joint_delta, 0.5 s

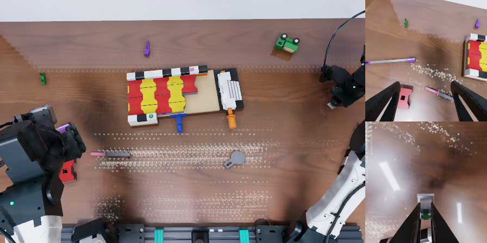R joints -24 134 112 -71 0 -58, 399 -437 45, -5 1 -100, 55 -83 -3, 13. L joints 18 48 46 -43 0 0, 243 339 213, 68 25 -69, 33 -94 -1, 68. Camera 54 30 794, 35 2 -93, 0 -100 -2

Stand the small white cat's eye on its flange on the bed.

R612466568461496667487 L500500500500500500501
